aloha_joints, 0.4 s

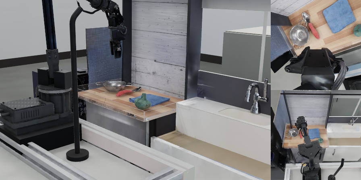R joints 15 -4 21 5 61 36, 297 87 167, 15 11 -98, -40 -90 -16, 29. Camera -541 -949 387, 65 72 -26, 74 -67 0
[0.255, -0.067, 0.365, 0.094, 1.073, 0.633, 0.58]

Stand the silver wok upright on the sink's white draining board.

[0.297, 0.032, 0.504, 0.211, 0.742, 0.825, 0.57]
